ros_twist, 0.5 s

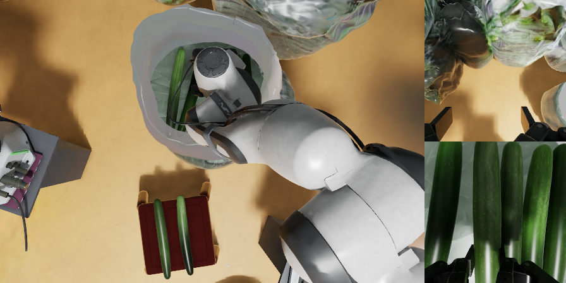R 359 -17 425, 1 -9 -100, 34 -94 9, 33. L 350 536 888, 46 2 -89, 2 -100 -2, 88. Camera 169 -14 1431, 5 -4 -100, 35 -94 6

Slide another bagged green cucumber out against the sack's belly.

right_twist: {linear: {x: -0.001, y: -0.001, z: 0.001}, angular: {x: 0.00, y: 0.00, z: 0.00}}
right_gripper: {position: 0.048}
left_twist: {linear: {x: 0.000, y: 0.000, z: 0.000}, angular: {x: 0.00, y: 0.00, z: 0.00}}
left_gripper: {position: 0.088}
